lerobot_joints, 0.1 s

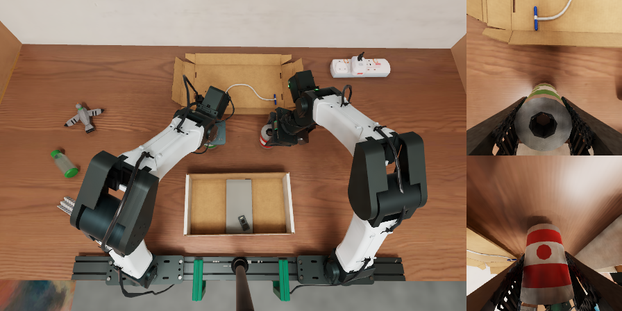R joints 13 118 81 -46 -28 103, 379 -88 59, 1 48 -88, -100 -1 -2, 52. L joints -27 109 71 -33 -7 -26, 383 94 58, 34 -1 -94, 2 -100 2, 53. Camera 65 30 790, 32 -1 -95, 0 -100 1
{"right_j1.pos": 12.7, "right_j2.pos": 117.9, "right_j3.pos": 81.0, "right_j4.pos": -45.9, "right_j5.pos": -27.8, "right_j6.pos": 103.5, "right_grip.pos": 55, "left_j1.pos": -26.7, "left_j2.pos": 108.8, "left_j3.pos": 70.7, "left_j4.pos": -33.2, "left_j5.pos": -7.1, "left_j6.pos": -25.7, "left_grip.pos": 56}

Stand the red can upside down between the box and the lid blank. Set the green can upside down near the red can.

{"right_j1.pos": 13.2, "right_j2.pos": 117.8, "right_j3.pos": 82.1, "right_j4.pos": -45.9, "right_j5.pos": -29.8, "right_j6.pos": 103.5, "right_grip.pos": 42, "left_j1.pos": -26.9, "left_j2.pos": 107.7, "left_j3.pos": 70.9, "left_j4.pos": -33.1, "left_j5.pos": -7.7, "left_j6.pos": -25.7, "left_grip.pos": 42}
